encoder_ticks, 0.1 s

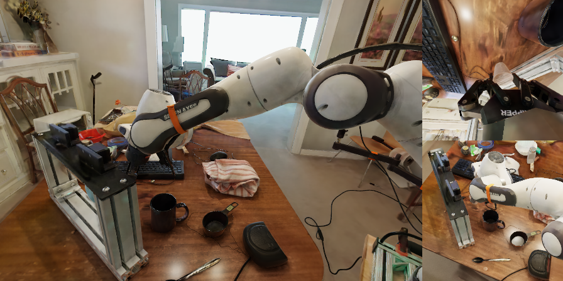R joints 2 52 15 -74 3 141 -43, 791 206 102, 22 25 -94, -77 64 0, 54. Camera 240 495 572, 54 -72 -44, -77 -63 8
2069,2643,2215,1212,2078,3658,1557,54

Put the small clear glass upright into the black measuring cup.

2065,2630,2219,1195,2080,3657,1563,30
